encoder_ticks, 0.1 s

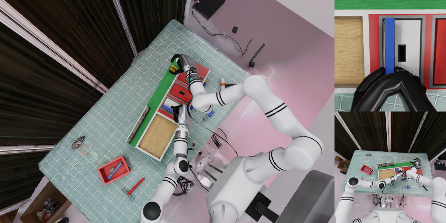R joints 72 -84 22 -76 30 76 -12, 580 -273 169, 76 47 -45, 52 -85 -2, 43, tips -24 89 126, -44 122 152, -31 77 82, -45 76 74, -65 69 67. L joints -76 -102 -25 -82 34 27 108, 416 -109 113, 26 4 -97, 17 -99 0, 12, tips 17 98 112, 45 107 140, 39 79 96, 49 70 65, 58 73 48. Camera 351 26 1123, 10 -11 -99, -77 -63 -1
2862,1096,2299,1180,2394,2909,1908,43,-24,89,126,-44,122,152,-31,77,82,-45,76,74,-65,69,67,1178,888,1766,1114,2438,2352,3281,12,17,98,112,45,107,140,39,79,96,49,70,65,58,73,48

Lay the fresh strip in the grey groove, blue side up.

2889,1046,2311,1250,2436,2942,1897,49,-24,89,126,-44,122,152,-31,77,82,-45,76,74,-65,69,67,1178,888,1767,1114,2438,2352,3281,0,17,98,113,45,107,140,39,79,96,49,70,65,58,73,48
